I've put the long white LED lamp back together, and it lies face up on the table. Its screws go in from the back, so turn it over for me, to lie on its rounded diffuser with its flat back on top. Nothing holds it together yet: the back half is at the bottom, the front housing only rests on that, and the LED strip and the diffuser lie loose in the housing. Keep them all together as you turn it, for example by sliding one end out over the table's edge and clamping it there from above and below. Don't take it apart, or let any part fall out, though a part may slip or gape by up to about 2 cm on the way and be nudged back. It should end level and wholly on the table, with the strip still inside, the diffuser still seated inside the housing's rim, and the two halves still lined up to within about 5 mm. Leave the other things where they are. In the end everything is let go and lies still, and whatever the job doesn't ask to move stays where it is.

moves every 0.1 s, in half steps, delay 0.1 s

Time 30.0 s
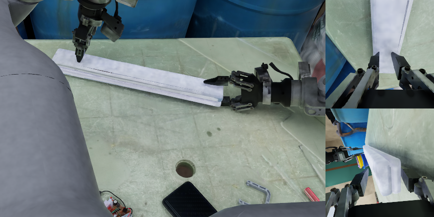C552 R549666399407532518531595494062e655581329 L470665414483598504483501401024e465555331

R524500498 L504510496
R530502496e510484495 L504508496e494514500
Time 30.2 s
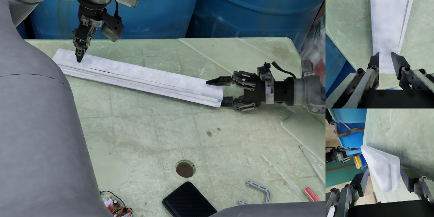C552 R550667399408535517534594494062e656580328 L470665415483598504483501401024e465555331

R532502494e510484495 L502508496e494514498
R526506496 L504508494
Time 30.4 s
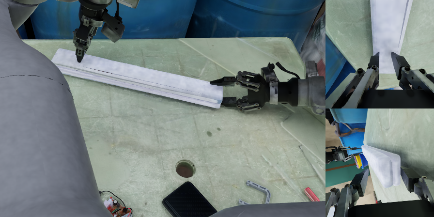C552 R552666398408534517533594494062e657579328 L470665415482598504482501402024e465556331

R524504494 L502504494
R529500492 L502502496
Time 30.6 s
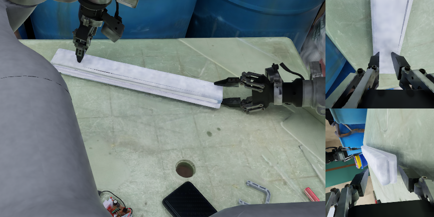C552 R555666398408535518534594494062e658577327 L470665415483598504483501401024e464557330

R534498494 L502498496
R528498496 L502496496
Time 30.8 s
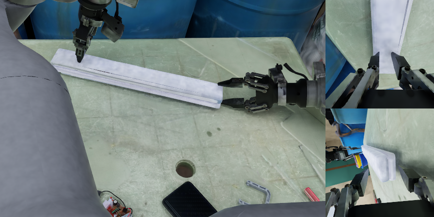C552 R558665397408534517534594494062e659577326 L470665415483598504483501401024e464557330

R530472494 L502466496498500498505
R537448490 L500436498500500498505
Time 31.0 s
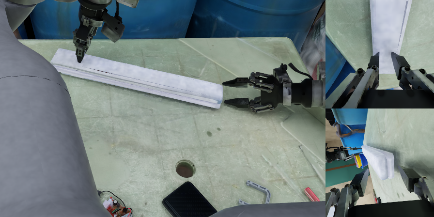C552 R560665397408535518534594494062e660576326 L470665414483598504483501401024e464557330

R534418496500502498511 L489404509502498500523
R526400496500500498511 L485392507502498500521
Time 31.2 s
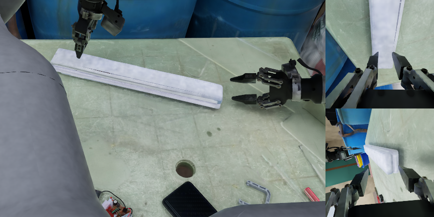C552 R564658396408535517535594493063e665572322 L470657413483599503483500401030e462552329

R514404497502500500515 L485404509502500500526
R508420503502500500509 L481420509502500500516
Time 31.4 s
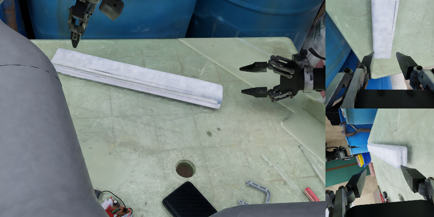C552 R566648396408536517535593493072e669567318 L468647414483599503483500401047e462547328

R504460496500500500506 L492458505502500500509
R504486500 L496482506
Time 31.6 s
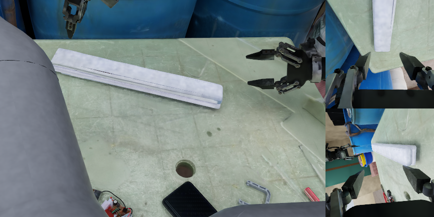C552 R566641396408535517535594493078e671564316 L467641414483599503483500401058e461544327

R504504496 L498496502
R504506498
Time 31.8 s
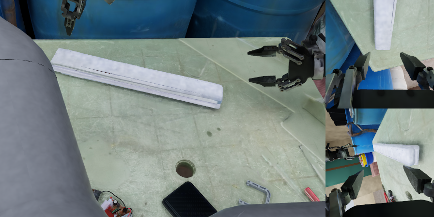C552 R566640396408535518534594494080e671563315 L467640414483598504483501401059e461543327

R504506500
R504506500
R504506500
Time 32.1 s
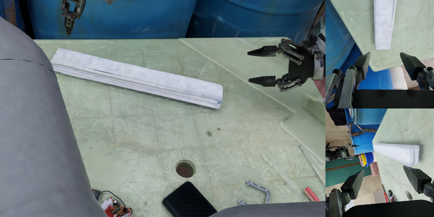C552 R566640396408535518535594493080e671563315 L467640414483598504483501401059e461543327

R504504500
hold
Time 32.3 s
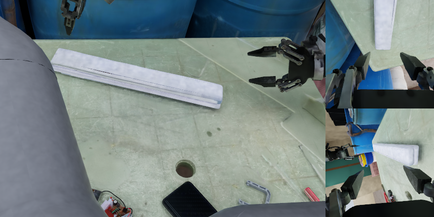C552 R566640396408535518535594493080e671563315 L466640414483598504483501401059e461543327

hold
hold
